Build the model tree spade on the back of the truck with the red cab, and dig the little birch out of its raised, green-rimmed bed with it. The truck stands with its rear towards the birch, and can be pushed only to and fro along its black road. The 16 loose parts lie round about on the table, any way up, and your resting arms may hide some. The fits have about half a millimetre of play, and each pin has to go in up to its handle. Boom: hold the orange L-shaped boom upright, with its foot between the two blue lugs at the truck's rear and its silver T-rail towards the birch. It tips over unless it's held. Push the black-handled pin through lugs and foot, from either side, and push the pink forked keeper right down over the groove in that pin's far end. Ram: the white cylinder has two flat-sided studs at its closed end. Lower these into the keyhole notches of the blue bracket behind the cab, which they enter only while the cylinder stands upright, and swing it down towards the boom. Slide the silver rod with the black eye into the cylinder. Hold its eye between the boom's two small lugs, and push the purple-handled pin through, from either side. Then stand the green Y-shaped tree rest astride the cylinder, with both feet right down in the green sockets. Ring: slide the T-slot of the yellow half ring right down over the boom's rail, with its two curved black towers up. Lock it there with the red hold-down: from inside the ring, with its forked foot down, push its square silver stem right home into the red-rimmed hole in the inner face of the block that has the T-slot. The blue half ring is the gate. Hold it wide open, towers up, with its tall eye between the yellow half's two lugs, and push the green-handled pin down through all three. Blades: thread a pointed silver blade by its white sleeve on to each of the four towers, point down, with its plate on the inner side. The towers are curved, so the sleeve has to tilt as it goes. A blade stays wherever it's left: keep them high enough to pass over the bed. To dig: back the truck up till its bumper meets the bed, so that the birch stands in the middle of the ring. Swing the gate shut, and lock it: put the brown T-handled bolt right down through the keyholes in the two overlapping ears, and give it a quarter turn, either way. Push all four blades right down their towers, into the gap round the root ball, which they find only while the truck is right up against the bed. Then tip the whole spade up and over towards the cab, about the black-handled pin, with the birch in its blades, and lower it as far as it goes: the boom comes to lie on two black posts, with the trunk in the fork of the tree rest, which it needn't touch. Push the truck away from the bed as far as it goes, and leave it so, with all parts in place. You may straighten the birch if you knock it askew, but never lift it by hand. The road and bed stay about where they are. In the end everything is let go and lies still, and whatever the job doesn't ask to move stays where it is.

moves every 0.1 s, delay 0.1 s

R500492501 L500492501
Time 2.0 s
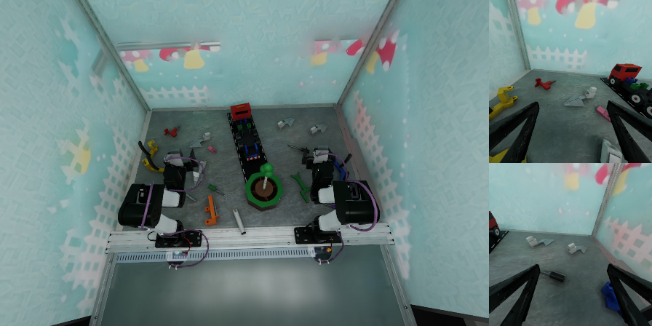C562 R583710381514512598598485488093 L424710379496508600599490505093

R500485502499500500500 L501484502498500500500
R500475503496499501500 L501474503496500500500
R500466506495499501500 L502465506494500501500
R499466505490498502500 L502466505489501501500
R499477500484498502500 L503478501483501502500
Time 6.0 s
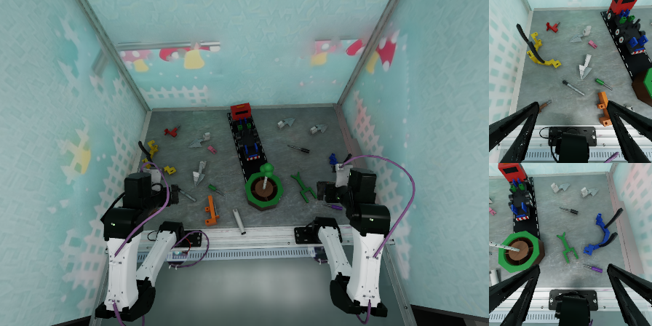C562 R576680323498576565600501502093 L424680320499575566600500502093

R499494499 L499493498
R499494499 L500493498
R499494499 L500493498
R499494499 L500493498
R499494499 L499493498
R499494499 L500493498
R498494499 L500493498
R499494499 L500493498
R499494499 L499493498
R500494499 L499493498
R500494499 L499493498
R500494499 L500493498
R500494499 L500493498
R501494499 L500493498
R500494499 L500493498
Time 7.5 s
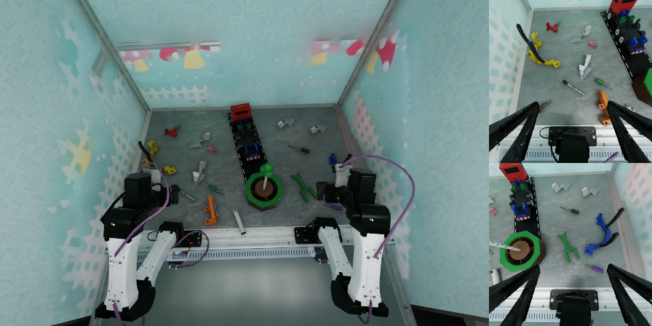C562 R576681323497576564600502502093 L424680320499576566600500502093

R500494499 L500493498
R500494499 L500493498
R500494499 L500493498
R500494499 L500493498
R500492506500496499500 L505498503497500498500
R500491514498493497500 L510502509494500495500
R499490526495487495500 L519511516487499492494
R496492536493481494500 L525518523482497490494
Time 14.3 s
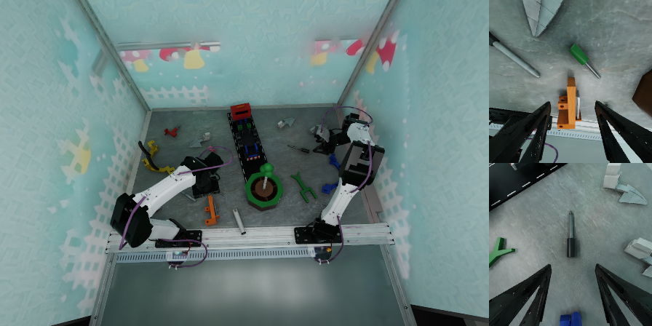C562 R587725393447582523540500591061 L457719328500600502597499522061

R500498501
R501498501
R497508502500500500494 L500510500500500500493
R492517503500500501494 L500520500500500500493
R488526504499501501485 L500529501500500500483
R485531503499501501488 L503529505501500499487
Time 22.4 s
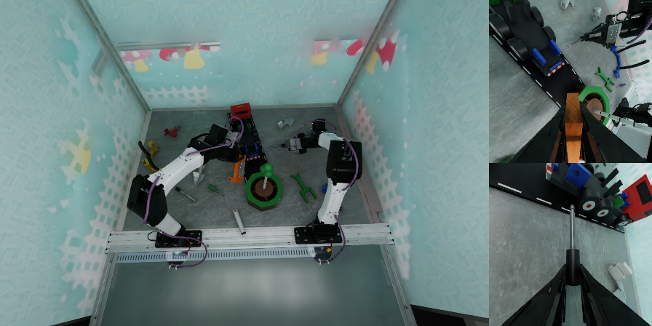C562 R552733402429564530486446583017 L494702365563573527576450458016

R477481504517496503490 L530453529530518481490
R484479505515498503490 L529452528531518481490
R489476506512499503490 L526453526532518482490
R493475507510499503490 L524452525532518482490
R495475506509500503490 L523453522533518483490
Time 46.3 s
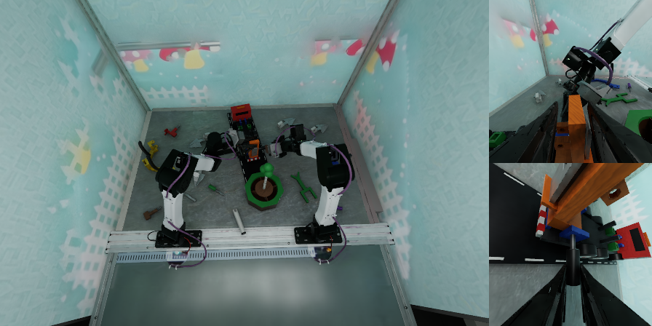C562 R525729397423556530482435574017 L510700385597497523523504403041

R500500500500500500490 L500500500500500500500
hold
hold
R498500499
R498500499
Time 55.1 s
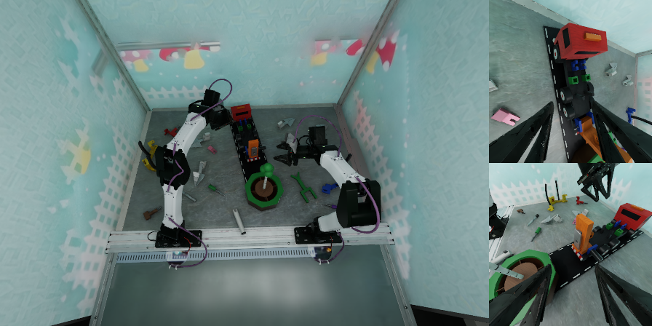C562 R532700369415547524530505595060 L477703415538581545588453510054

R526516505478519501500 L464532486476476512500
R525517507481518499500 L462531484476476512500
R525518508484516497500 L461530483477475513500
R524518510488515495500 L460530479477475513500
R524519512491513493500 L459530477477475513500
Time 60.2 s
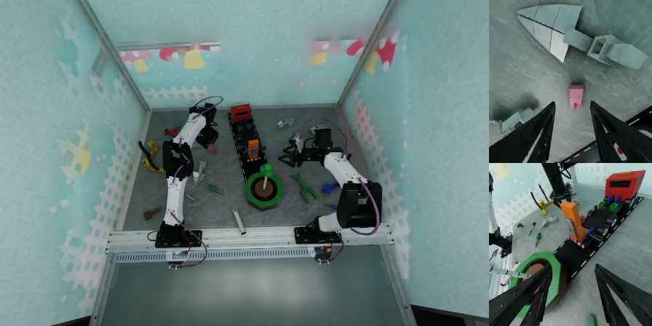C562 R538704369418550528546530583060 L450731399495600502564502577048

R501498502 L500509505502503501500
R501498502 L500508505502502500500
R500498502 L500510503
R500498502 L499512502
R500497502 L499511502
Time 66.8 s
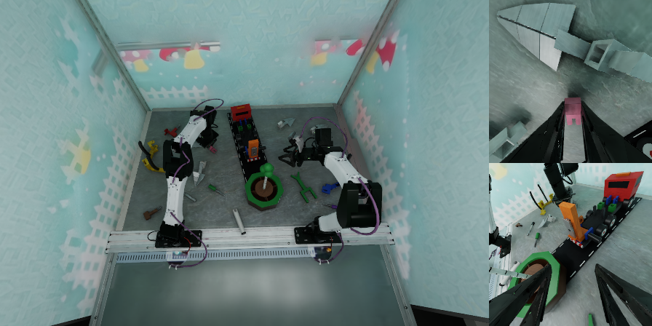C562 R539704369418551528547529583060 L450734402495600506566499575022

L454453516506503510490
L441455515506505511490
L436457514507510510490
L437459513508515510490
L447459514510520507490
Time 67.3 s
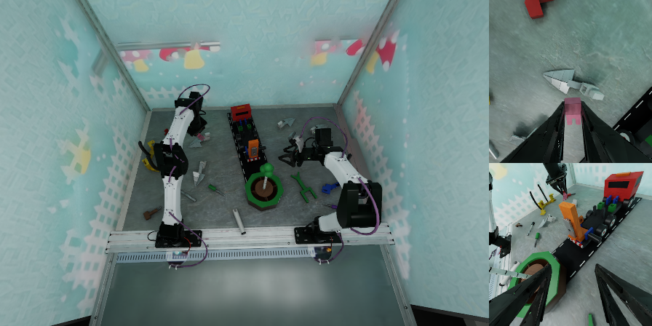C562 R539704369418551528547529583060 L433718410487598518569496572021

L457453517514523505490
L472453522518526502490
L484458525520527500490
L496468525519528498490
L504474528519528497490
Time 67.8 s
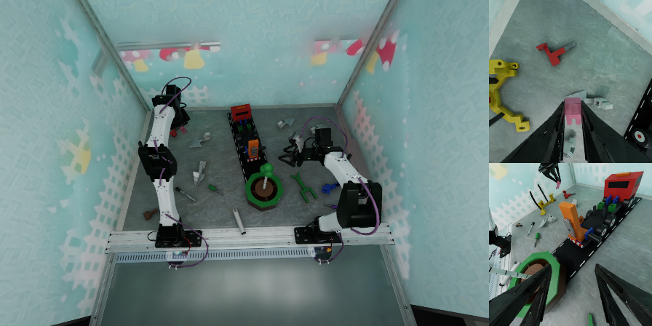C562 R539704369418551528547529583060 L417706414487594533584493554021

L511477529520527496490
L515476529522527496490
L520474528524527495490
L523470528525526495490
L526467529527526495490
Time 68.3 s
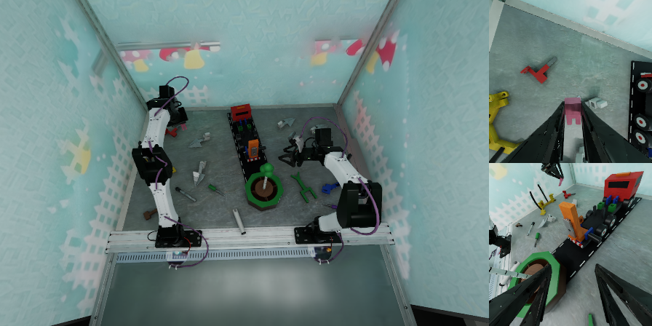C562 R539704369418551528547529583060 L419705420501588548595485526021

L529468528527526495490
L533470525527526495490
L536470523527526495490
L541469520528526494490
L543467517529526494490
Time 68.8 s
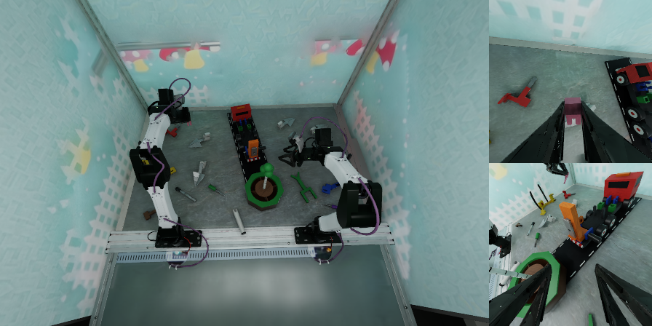C562 R539704369418551528547529583060 L425703425517577561598479499021

L547466514529526493490
L552465511529527493490
L557464507530527493490
L558466502529528493490
L558467497529528492490
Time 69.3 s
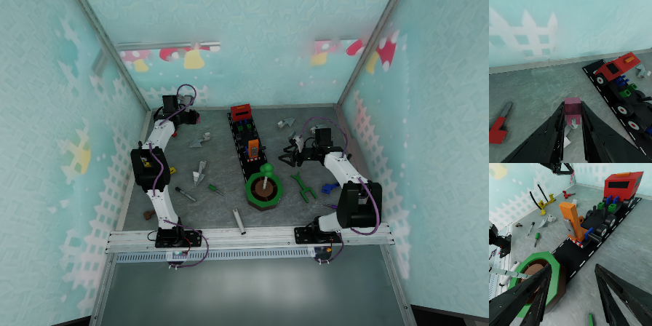C562 R539704369418551528547529583060 L439702428539560570592478468021

L559466494529528492490
L558467488529527491490
L559468484528527491490
L547467486524522492490
L544467483524521492490
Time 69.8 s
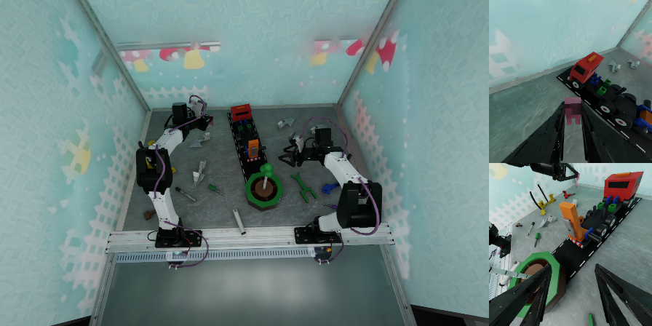C562 R539704369418551528547529583060 L454703425558545568580481444021

L544469479523521492490
L540473478521520493490
L543476474520521493490
L543477471520522492490
L540480470519521492490
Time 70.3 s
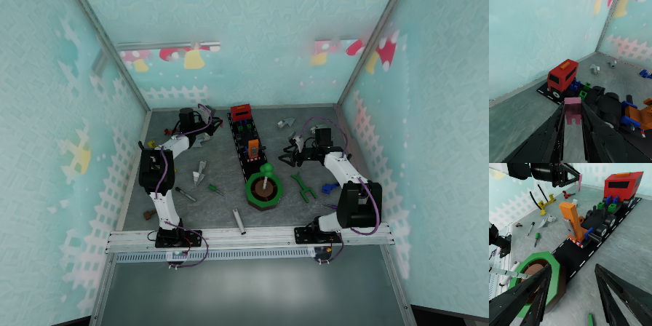C562 R539704369418551528547529583060 L469702418574529561566487426021

L541482466518521492490
L540482464518521492490
L540486461518522492490
L538489458517522492490
L536492458516521492490
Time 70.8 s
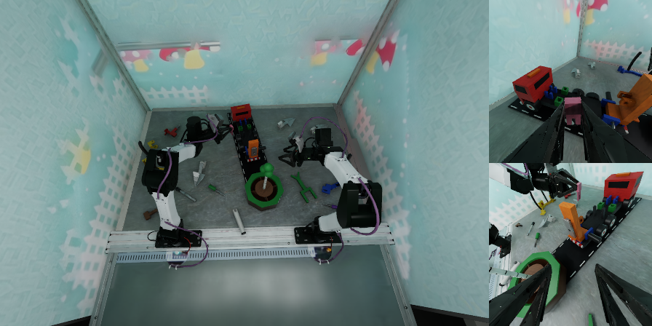C562 R539704369418551528547529583060 L480703409584519550552493415021

L532496460514519492490
L528500464511518493490
L523503469509515494490
L518507473506513495490
L515509476504511496490
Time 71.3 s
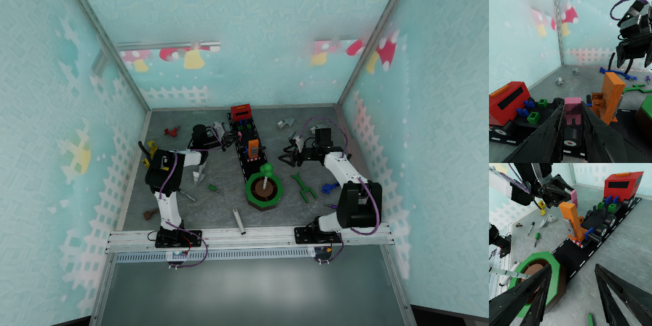C562 R539704369418551528547529583060 L491703396593507536535504407021

L512509479503510496490
L511509483502509497490
L509510484501508497490
L509511485500508498490
L508511485500508498490
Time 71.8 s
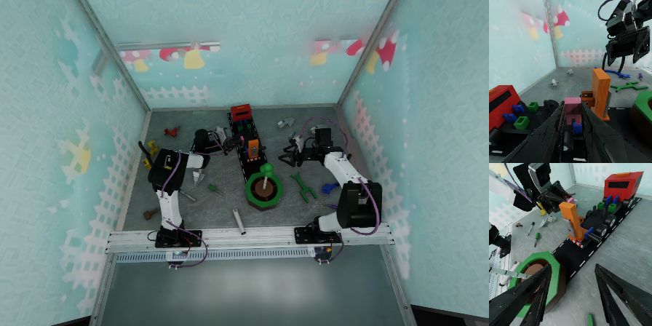C562 R539704369418551528547529583060 L494705392595504531531506405021

L508511487499507498490
L507512488499507498490
L506510489499506498490
L505508490499506499490
L505506490499505499490
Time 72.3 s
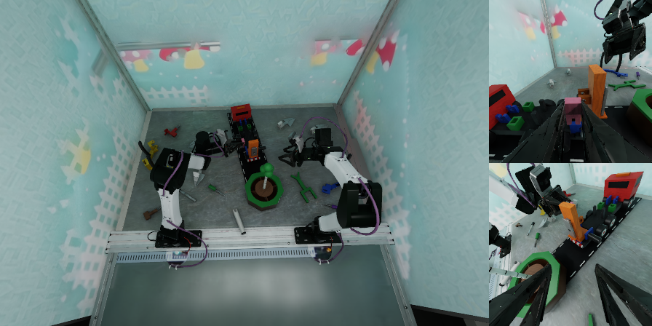C562 R539704369418551528547529583060 L495708391596503529529507404021

L505505491499505499490
L505505491499505499490
L505505491499505499490
L505505491499505499490
L505505491499505499490
L504505492499505499490
L503505494499504499490
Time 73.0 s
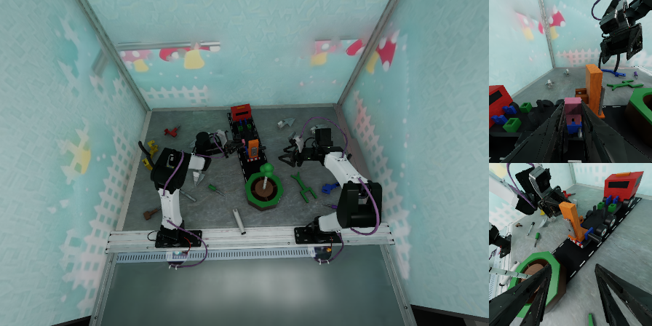C562 R539704369418551528547529583060 L495708390596502527527507404021

L501503497
hold
hold
hold
hold
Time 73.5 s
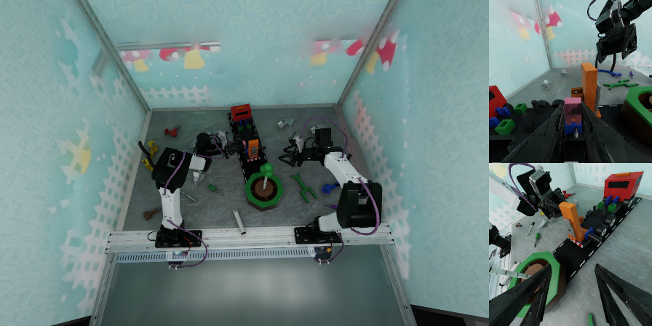C562 R539704369418551528547529583060 L496709389597501524524506403021

hold
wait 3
L500503500
L501507500499499500490
L502510500
L502512499
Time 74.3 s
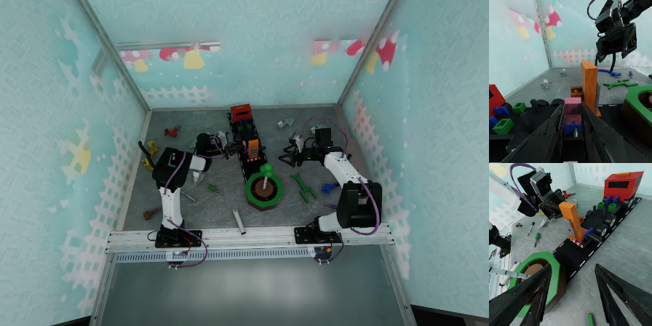C562 R539704369418551528547529583060 L496709389597501524524506403021

L502509500
L502508500
L502507500
L502506500500499500490
L502505500
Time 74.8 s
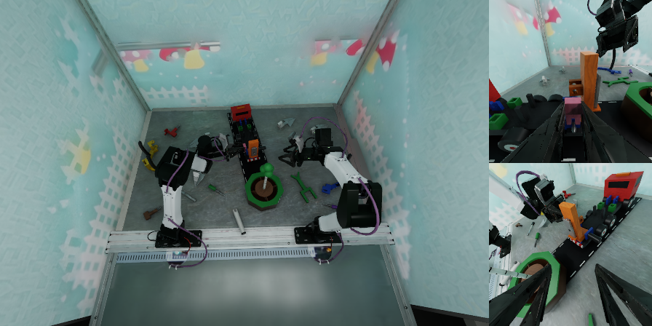C562 R539704369418551528547529583060 L496714388597502524524505403021

L501502501
hold
hold
hold
hold
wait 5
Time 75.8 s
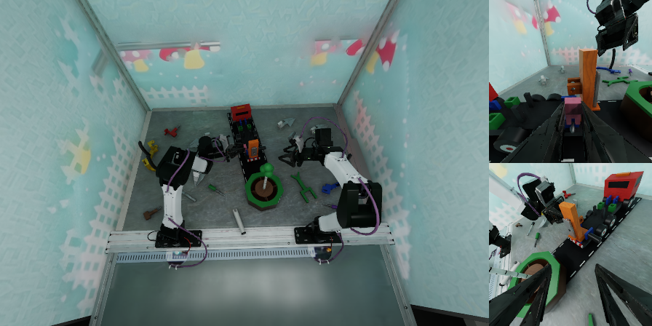C562 R539704369418551528547529583060 L497715388597502523523504403021

hold
hold
L501501501
L501503502
L501502502
L501501502
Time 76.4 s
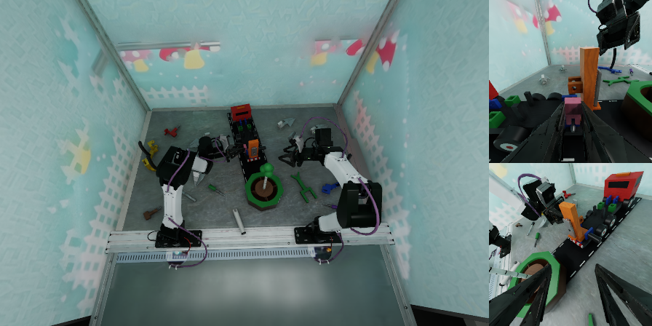C562 R539704369418551528547529583060 L497716388597502524524504403021

L501497502
L501496501
L501496501
L501496501
L501496502
L501496502
L501496502
L501496502
L501496502
L501496502
L501496502
L501497502
L501497502
L500498501
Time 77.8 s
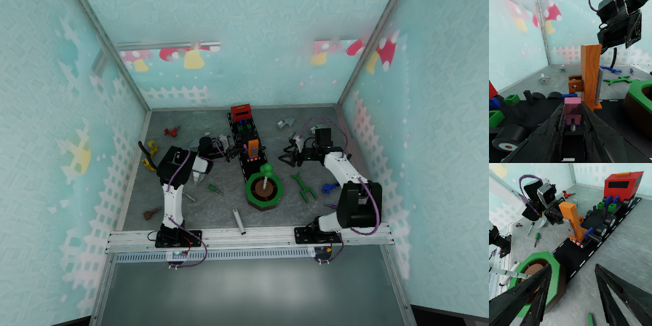C562 R539704369418551528547529583060 L497716388597502524524504403021

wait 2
L500501501
L500504501
L500506501
L500508501
L500505501
hold
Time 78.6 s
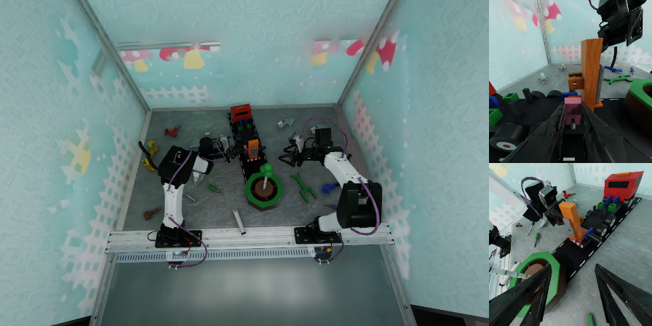C562 R539704369418551528547529583060 L497718388597503524524504403021

hold
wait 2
L499503501
L499506500
L499510500499499501490
L499512500497499501490
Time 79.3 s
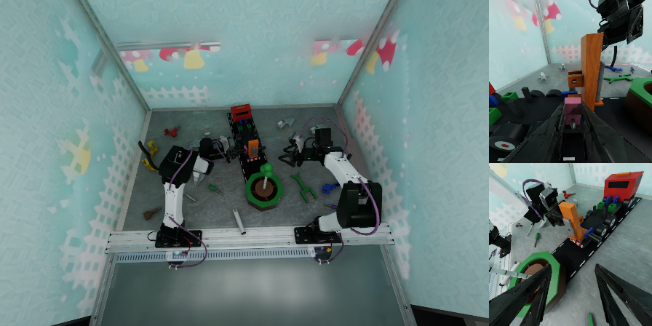C562 R539704369418551528547529583060 L497719388597502524524504403021

L499509500497499501490
L499510499497499501490
L499512498495499502490
L498515497494499502490
L498515498494499502490
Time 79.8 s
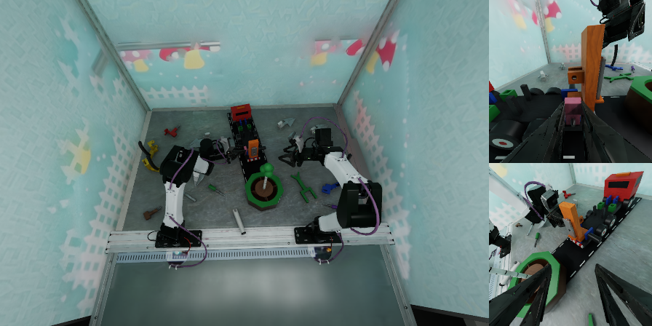C562 R539704369418551528547529583060 L497720388597502524524504403021

L498517497493499503490
L498519497492499503490
L498519497492499503490
L498519497492499503490
L498519497492499503490
L498519497492499503490
L498518497492499503490
L498518497492499503490
L498518497493499503490
L498517497493499503490
R500497511500501499500 L499511498495499502490
R501494522499501498500 L499506499498500501490
R502491536498502497500 L500503499499500500490
R502489548498502496500 L500501499500500500490
R502492542497502496500 L500500500
R502495541496502496500 L500498500
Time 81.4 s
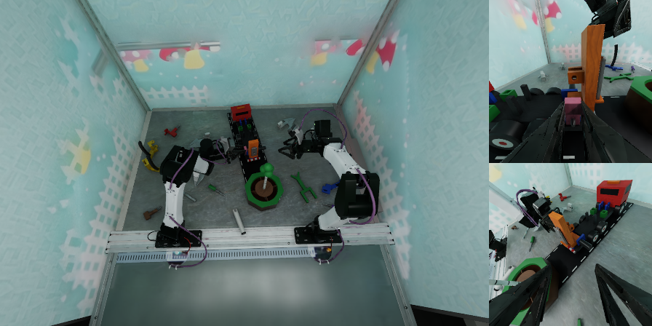C562 R539701378419552529548529583060 L497720388597502524524504403021

R502498540495502495500 L500497500501500500490
R501498537495502495500 L500497500
R501501538495502495500 L500497500502500500526
R501503536494502495500 L500497500502500500526
R500504536495502495500 L500497500502500500524
